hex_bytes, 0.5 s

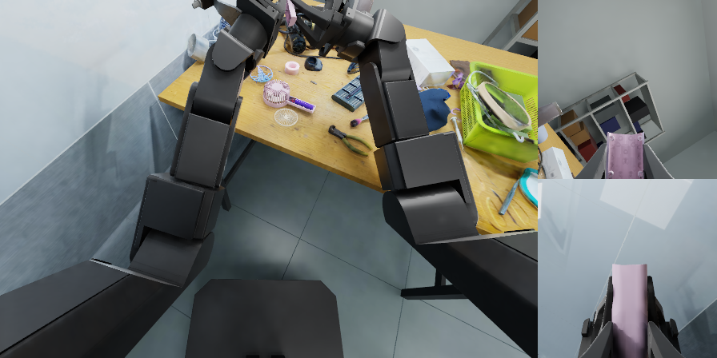R 51 173 441, -95 -26 17, -15 87 47, 21. L 26 160 459, 50 -35 79, 14 -87 -47, 22. Base. Camera 409, 3 87 49, 100 -4 0

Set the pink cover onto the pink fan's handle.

8008058007F880680EFFF8008068007F78058039F6800800800
